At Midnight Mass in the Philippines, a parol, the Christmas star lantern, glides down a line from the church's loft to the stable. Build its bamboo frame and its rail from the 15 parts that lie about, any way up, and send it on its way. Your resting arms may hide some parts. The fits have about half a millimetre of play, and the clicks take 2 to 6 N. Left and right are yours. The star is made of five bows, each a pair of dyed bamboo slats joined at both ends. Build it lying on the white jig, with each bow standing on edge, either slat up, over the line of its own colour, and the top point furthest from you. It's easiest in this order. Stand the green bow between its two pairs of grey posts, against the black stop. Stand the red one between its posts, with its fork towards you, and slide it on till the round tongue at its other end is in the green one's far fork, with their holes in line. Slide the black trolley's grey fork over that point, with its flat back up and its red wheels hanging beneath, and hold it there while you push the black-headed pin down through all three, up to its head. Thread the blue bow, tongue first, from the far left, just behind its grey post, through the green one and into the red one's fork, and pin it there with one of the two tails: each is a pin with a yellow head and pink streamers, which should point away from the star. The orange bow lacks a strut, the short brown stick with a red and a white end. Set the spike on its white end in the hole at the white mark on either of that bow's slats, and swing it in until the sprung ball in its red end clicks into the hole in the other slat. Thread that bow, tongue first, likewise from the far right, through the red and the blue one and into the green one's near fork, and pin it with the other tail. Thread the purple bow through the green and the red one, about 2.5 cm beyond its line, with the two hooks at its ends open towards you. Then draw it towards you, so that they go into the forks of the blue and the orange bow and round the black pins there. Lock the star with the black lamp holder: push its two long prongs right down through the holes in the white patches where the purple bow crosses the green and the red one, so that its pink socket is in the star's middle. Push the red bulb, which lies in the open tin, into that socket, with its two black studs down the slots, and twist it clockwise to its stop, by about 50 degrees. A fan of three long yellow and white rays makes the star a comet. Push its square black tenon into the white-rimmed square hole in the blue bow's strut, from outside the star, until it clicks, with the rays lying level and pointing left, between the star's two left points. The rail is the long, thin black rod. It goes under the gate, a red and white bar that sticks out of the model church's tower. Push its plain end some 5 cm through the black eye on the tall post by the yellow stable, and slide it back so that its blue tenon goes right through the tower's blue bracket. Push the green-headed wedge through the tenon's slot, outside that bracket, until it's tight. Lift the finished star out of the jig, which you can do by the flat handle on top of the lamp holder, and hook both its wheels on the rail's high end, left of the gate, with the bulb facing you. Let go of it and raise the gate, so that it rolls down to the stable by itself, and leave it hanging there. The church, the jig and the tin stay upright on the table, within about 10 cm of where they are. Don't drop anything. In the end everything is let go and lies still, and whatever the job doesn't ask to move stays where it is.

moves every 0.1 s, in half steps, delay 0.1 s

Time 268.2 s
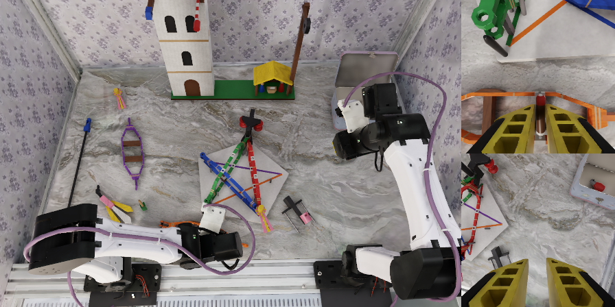C561 R566687356489591539596499529018 L481735314513586549597499476009

L501498504
L501498504
L501498504
hold
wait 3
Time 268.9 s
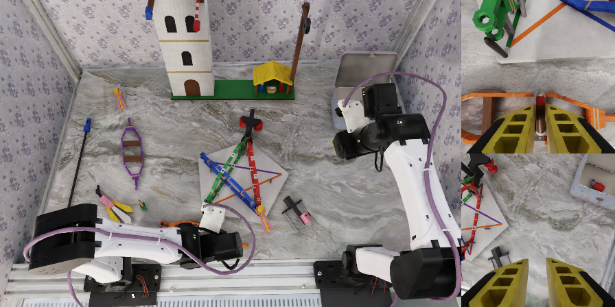C561 R566687356489591539596499529018 L481735315513586550597499476009

hold
L497500500500502503492
L497502500500504506492
hold
L497502500
L494502500
